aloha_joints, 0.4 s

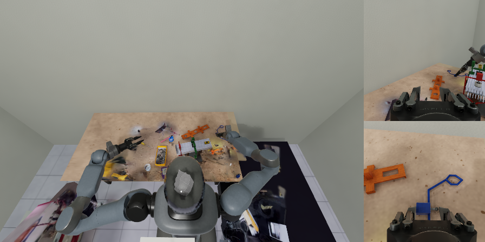R joints 15 40 -75 69 99 -20 6, 689 -321 26, 61 18 -77, 20 -98 -7, 45. L joints 97 -19 -63 -99 -63 5 52, 470 333 294, 62 -74 -26, -77 -64 0, 39. Camera -122 -9 1254, 62 3 -78, 1 -100 -3
[1.697, -0.327, -1.105, -1.721, -1.099, 0.090, 0.910, 0.37, 0.264, 0.693, -1.304, 1.204, 1.730, -0.356, 0.110, 0.44]

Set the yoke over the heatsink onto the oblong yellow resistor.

[1.530, -0.386, -0.741, -1.871, -1.124, -0.156, 0.663, 0.38, 0.370, 0.606, -1.275, 1.208, 1.768, -0.535, -0.127, 0.00]
